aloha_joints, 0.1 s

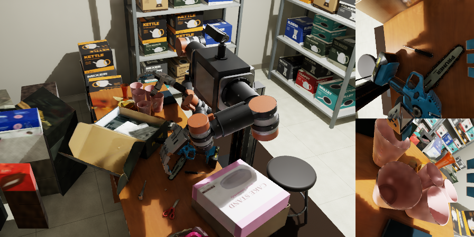R joints 92 -79 18 96 -97 -128 -71, 280 -470 174, 54 1 -84, -2 100 0, 142, tips -102 -34 149, -164 -200 127, -135 -219 125, -105 -237 123. L joints -166 -91 -2 108 -33 -102 83, 274 157 130, -65 -1 -76, 68 43 -59, 144, tips -105 36 147, -157 205 127, -126 220 127, -95 235 126. Camera 786 1472 1305, -28 -78 -56, -94 34 0
[-2.889, -1.582, -0.039, 1.889, -0.582, -1.781, 1.457, 0.99, -0.105, 0.036, 0.147, -0.157, 0.205, 0.127, -0.126, 0.220, 0.127, -0.095, 0.235, 0.126, 1.609, -1.377, 0.322, 1.678, -1.688, -2.241, -1.247, 1.00, -0.102, -0.034, 0.149, -0.164, -0.200, 0.127, -0.135, -0.219, 0.125, -0.105, -0.237, 0.123]

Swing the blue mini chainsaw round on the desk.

[-2.848, -1.516, -0.069, 1.909, -0.618, -1.657, 1.717, 1.00, -0.104, 0.036, 0.147, -0.157, 0.205, 0.127, -0.126, 0.221, 0.127, -0.095, 0.235, 0.127, 1.609, -1.377, 0.322, 1.678, -1.688, -2.241, -1.247, 1.00, -0.102, -0.034, 0.149, -0.164, -0.200, 0.127, -0.135, -0.219, 0.125, -0.105, -0.237, 0.123]
